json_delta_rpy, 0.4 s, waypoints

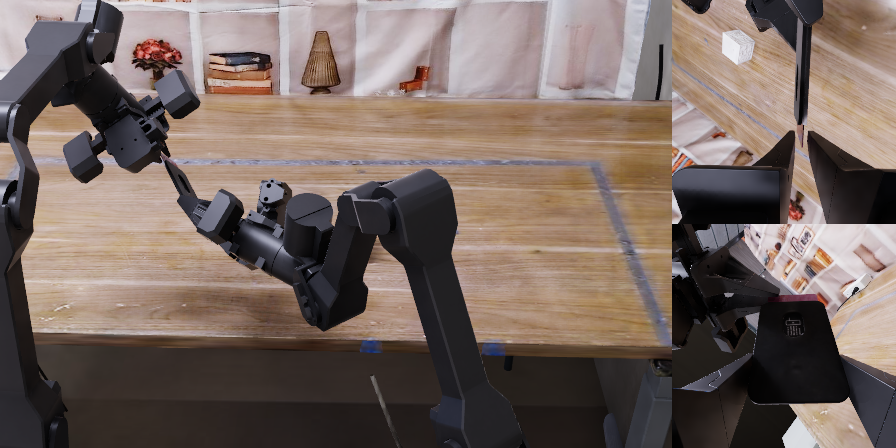R 361 111 171, 49 85 17, 62 -20 -76, 60. L 412 160 228, 44 -36 -82, -25 83 -50, 10. Camera -656 -101 855, 82 2 -57, 2 -100 0

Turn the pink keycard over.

{"right": {"grip": 0.46}, "left": {"position": {"x": 4.3, "y": 2.0, "z": 2.9}, "rotation": {"roll": 0.0, "pitch": -0.1, "yaw": -0.1}, "grip": 0.11}}
